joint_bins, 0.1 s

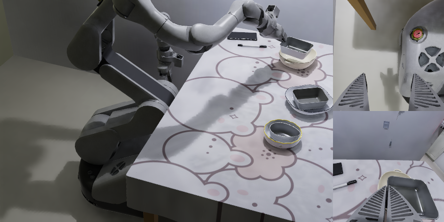R joints 8 -7 -68 -84 37 -53 8, 595 280 119, 40 64 -66, 91 -34 22, 2. L joints 104 10 -11 -113 -3 57 -12, 22 343 -298, 5 0 -100, 0 -100 0, 119. Base. Camera 646 -1872 1330, -22 76 -61, 96 27 0

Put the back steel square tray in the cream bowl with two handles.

129 132 128 136 126 130 129 0 128 128 128 128 128 128 128 253 128 128 128
